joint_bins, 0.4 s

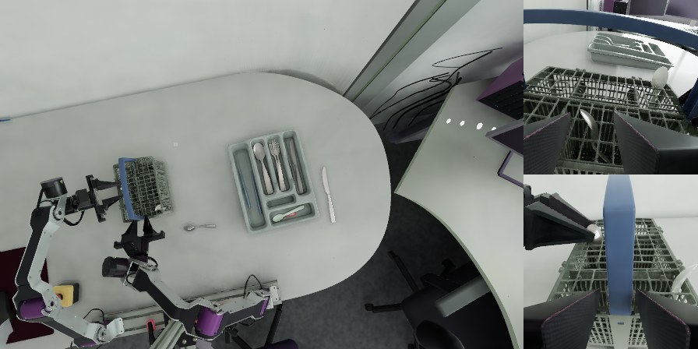R joints 59 119 80 -7 47 37, 373 69 134, 87 3 -50, 3 -100 -1, 35. L joints -2 131 102 -41 64 64, 487 121 144, 13 -90 -41, -98 -18 7, 36. Camera 348 -358 1094, 10 -2 -99, -20 -98 0

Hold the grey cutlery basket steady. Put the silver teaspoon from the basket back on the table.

127 127 128 129 127 127 97 125 129 126 135 127 123 103
